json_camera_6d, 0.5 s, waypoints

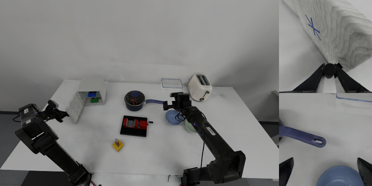R 226 73 815, -14 -10 99, 99 -9 13, 87. L -519 148 812, 40 7 91, 80 46 -39, 13. Camera 824, 3 -68 -73
{"right": {"position": [0.226, 0.073, 0.815], "rotation": [-0.074, -0.991, -0.115, 0.988, -0.088, 0.127], "gripper": 0.087}, "left": {"position": [-0.519, 0.148, 0.812], "rotation": [0.443, -0.887, -0.126, 0.801, 0.455, -0.389], "gripper": 0.013}}

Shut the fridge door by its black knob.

{"right": {"position": [0.226, 0.073, 0.815], "rotation": [-0.074, -0.991, -0.115, 0.988, -0.088, 0.126], "gripper": 0.088}, "left": {"position": [-0.406, 0.140, 0.822], "rotation": [0.253, -0.957, -0.141, 0.934, 0.280, -0.224], "gripper": 0.000}}
